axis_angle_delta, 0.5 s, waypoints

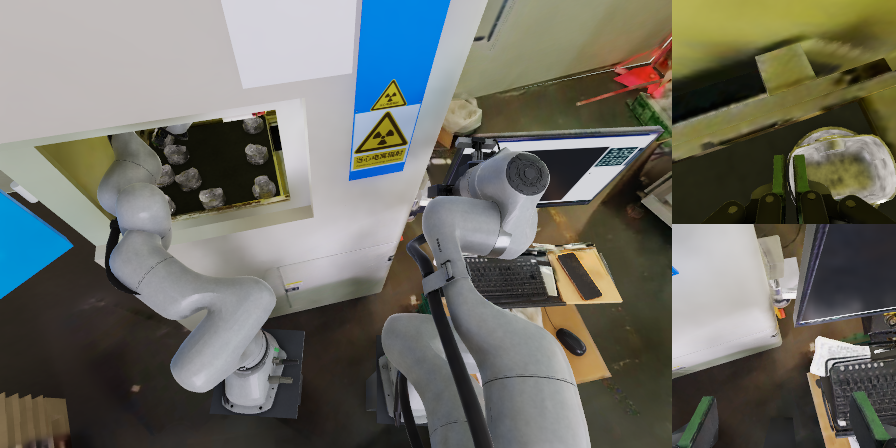R 349 -279 626, 46 1 -89, 3 -100 0, 86. L 702 677 364, -2 64 -76, 100 -1 -3, 5. Camera -154 7 1365, 48 0 -88, 5 -100 2

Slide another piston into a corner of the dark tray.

left position: 0.3 0.2 0.6; rotation: 0.80 -0.17 0.57 0.5; gripper: 0.0
